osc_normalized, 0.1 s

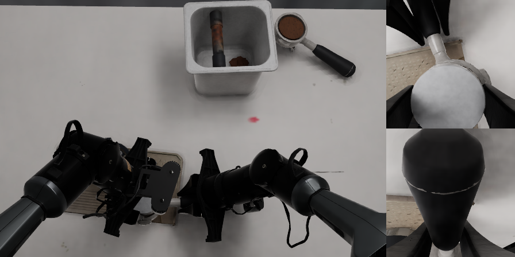R 267 -1 48, -4 63 -77, -100 -3 3, 25. L 270 74 100, -5 -24 -97, -94 33 -4, 63. Camera 100 -9 899, 35 -1 -94, -3 -100 0

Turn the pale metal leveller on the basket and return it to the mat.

[0.000, 0.000, 0.000, 0.000, 0.000, 0.000, 1.00, 0.005, -0.002, 0.068, -0.011, -0.007, -0.013, 0.58]
